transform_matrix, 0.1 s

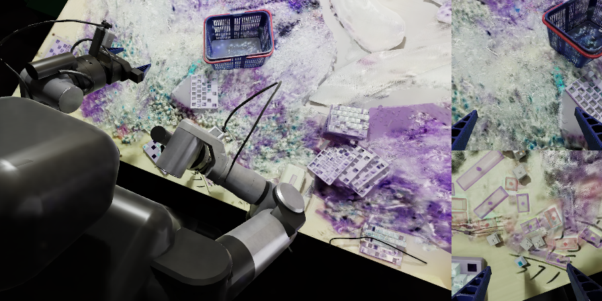R 237 -90 84, 16 -6 -99, -36 -93 0, 79. L 438 212 220, 81 -14 -57, -16 -99 2, 103. Camera 125 -218 925, 20 9 -98, 38 -93 0
right matrix: 0.920 -0.359 0.159 0.237 -0.354 -0.933 -0.059 -0.090 0.170 -0.002 -0.985 0.084; gripper: 0.079
left matrix: 0.565 -0.164 0.808 0.438 -0.081 -0.986 -0.143 0.212 0.821 0.016 -0.571 0.220; gripper: 0.103

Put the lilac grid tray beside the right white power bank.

right matrix: 0.914 -0.373 0.160 0.236 -0.368 -0.928 -0.063 -0.065 0.172 -0.001 -0.985 0.084; gripper: 0.081
